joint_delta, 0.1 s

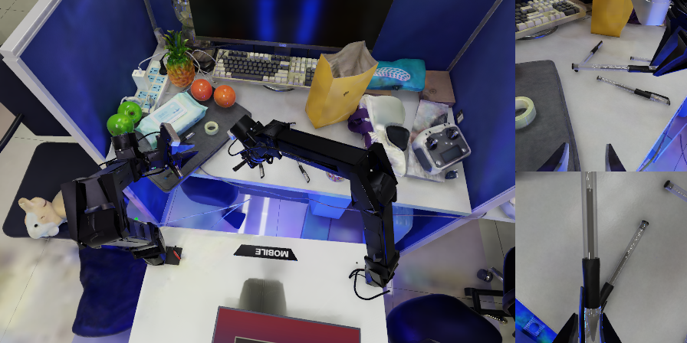R joints 55 116 92 -42 15 7, 311 57 87, 40 16 -90, 66 -73 17, 13. L joints 21 75 26 2 68 43, 293 243 124, 56 -78 -28, -80 -59 5, 24. Camera -176 14 894, 47 3 -88, 9 -100 1

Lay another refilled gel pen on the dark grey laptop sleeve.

R486453463530498406487 L429486457697543348501
